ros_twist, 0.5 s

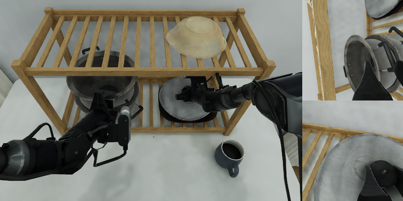R 524 -171 128, 74 15 -65, 20 -98 0, 36. L 339 89 286, 84 -29 -45, -45 5 -89, 41. Camera 7 -1 742, 61 -3 -79, -3 -100 1

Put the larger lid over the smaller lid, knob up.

right_twist: {linear: {x: 0.000, y: 0.000, z: -0.008}, angular: {x: 0.00, y: 0.00, z: 0.00}}
right_gripper: {position: 0.000}
left_twist: {linear: {x: 0.000, y: 0.000, z: 0.000}, angular: {x: 0.00, y: 0.00, z: 0.00}}
left_gripper: {position: 0.042}
